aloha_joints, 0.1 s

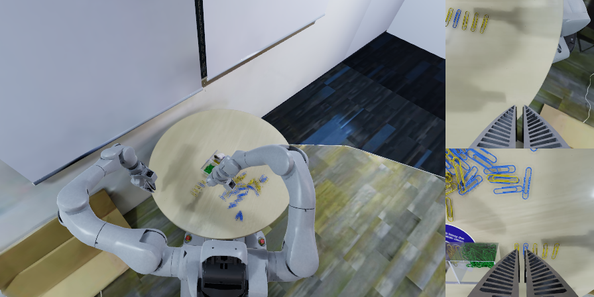R joints 56 -1 -144 -104 -43 16 5, 477 99 65, 22 34 -92, -84 54 0, 9. L joints -68 73 163 -95 -17 -13 -65, 419 396 75, -5 -17 -98, -94 34 -1, 9. Camera -142 0 1317, 56 2 -83, 4 -100 0
[-1.194, 1.267, 2.840, -1.655, -0.305, -0.222, -1.135, 0.08, 0.977, -0.019, -2.509, -1.812, -0.752, 0.273, 0.079, 0.07]

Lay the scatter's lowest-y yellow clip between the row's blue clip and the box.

[-1.194, 1.267, 2.840, -1.655, -0.305, -0.222, -1.135, 0.08, 1.027, -0.093, -2.484, -1.906, -0.760, 0.274, 0.113, 0.09]
